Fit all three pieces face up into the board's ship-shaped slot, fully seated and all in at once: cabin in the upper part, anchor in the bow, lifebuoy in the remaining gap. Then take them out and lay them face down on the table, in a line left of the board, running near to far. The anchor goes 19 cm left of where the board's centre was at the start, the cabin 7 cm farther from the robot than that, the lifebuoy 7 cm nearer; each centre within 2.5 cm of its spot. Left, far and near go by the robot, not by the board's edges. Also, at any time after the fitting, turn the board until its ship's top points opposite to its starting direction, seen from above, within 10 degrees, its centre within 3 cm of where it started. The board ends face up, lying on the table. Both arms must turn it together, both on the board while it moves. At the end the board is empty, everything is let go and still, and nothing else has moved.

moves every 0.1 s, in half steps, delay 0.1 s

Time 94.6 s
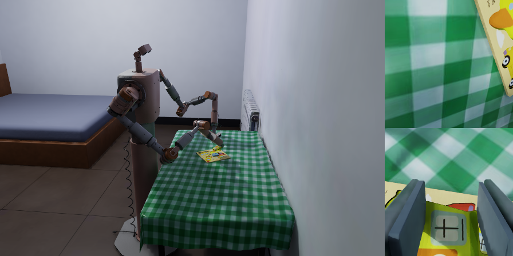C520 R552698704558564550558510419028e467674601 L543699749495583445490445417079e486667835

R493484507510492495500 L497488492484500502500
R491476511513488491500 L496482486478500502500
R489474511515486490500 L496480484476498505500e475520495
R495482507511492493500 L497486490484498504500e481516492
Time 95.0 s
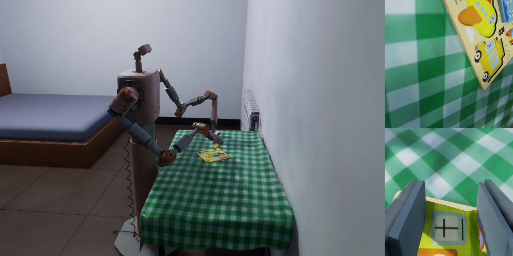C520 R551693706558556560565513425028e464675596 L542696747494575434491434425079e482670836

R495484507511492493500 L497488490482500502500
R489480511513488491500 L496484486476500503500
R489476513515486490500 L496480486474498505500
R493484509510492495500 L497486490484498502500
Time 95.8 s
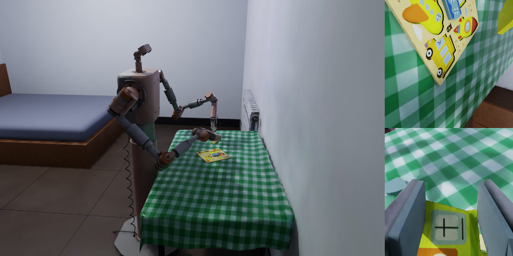C520 R547684711552536577578516440028e462675587 L540689741492553415493415448079e474676833

R495484507510492495500 L497488490482500502500
R493476511513488493500e492506497 L496482486478500502500
R491476511515486492500e488510499 L496480486476498505500
R495484507514492496500 L497486490482500504500
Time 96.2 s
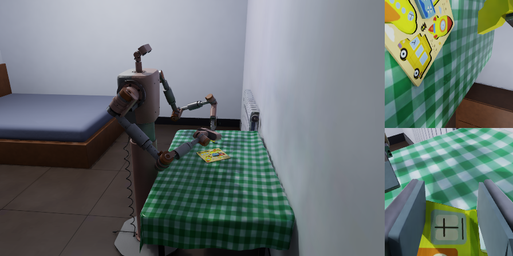C520 R545680713547526584584514448028e462675585 L539686739491540409494408460079e471678831

R495484509514492496500 L497488490482500504500
R491480511513488493500 L496482486478500502500
R491476511515488494500e475524527 L496480486474500503500
R495482507512494497500e471528533 L497486490482498504500
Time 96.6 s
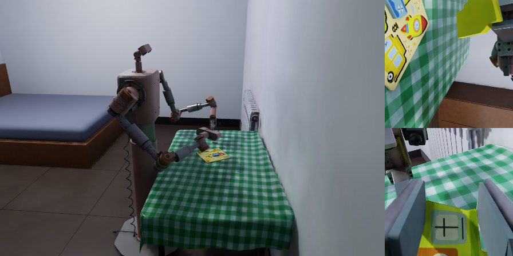C520 R544676714542516589589512456028e460676586 L538683736490525404495403475079e469681828

R497480506514494498500 L497486490484498504500
R493476511515488492500 L497482488478500502500
R493472511517486492500 L496480486476500503500
R495480509512492497500 L497488490484500504500
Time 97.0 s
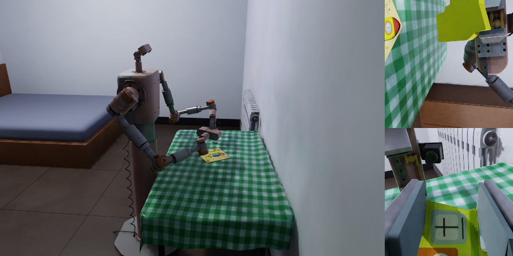C520 R542672717535506594593511465028e455680592 L538679734490511401497401489079e466683824

R495480509512492497500 L497486490482500504500
R491476511513488491500 L497482488478500502500
R491472513517488492500 L496480486476500505500
R495480509512492497500 L497486490482500504500
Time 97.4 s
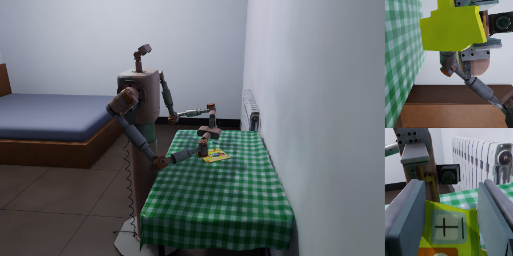C520 R540668719528496596596508473028e454682598 L537676732490497401500400503079e464685819

R495480509512492497500 L497488490482500502500
R493474509513488493500 L497484488480500502500
R491472511515488492500 L496480486478500504500
R495478509511490493500 L497484490482500502500
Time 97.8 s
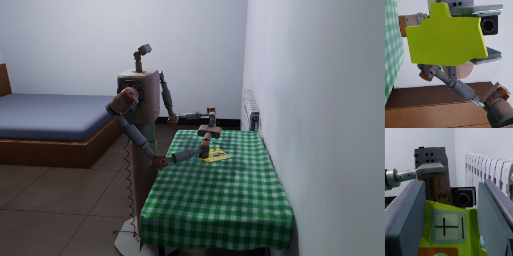C520 R538664721520486597598505481028e454683604 L536673729490483402501401517079e463686813

R495476511513490493500 L497484490480500502500
R493472511515488490500 L496482486476500505500
R495474509513488493500 L497484488478500504500
R500484504508494497500 L499492494488500501500
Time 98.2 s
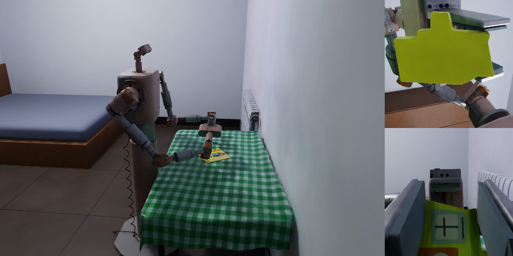C520 R536660723511477597599501489028e456682610 L536670727490469405503405531079e462687808

R502494500
hold
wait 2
R501504510
R500512520
